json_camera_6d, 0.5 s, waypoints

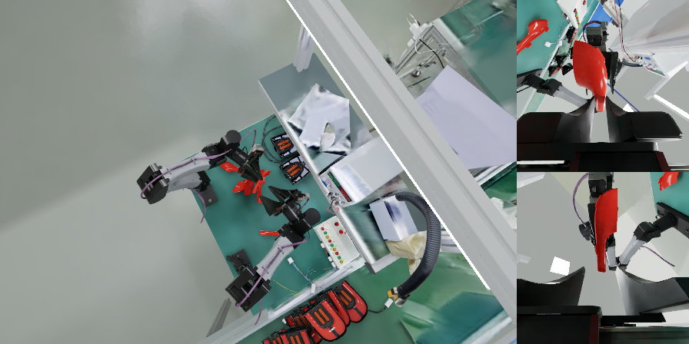R 35 79 998, -61 -76 23, -47 58 66, 66. L 3 28 1023, 80 60 -2, 44 -61 -65, 21. Camera 1252, 0 -23 -97
{"right": {"position": [0.035, 0.079, 0.998], "rotation": [0.636, -0.290, 0.715, -0.474, 0.585, 0.658], "gripper": 0.066}, "left": {"position": [0.003, 0.028, 1.023], "rotation": [0.399, -0.518, 0.757, 0.444, -0.613, -0.653], "gripper": 0.021}}

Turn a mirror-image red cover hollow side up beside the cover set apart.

{"right": {"position": [0.005, 0.057, 0.999], "rotation": [0.645, -0.317, 0.695, -0.436, 0.594, 0.676], "gripper": 0.065}, "left": {"position": [0.003, 0.028, 1.023], "rotation": [0.400, -0.516, 0.757, 0.444, -0.613, -0.653], "gripper": 0.000}}
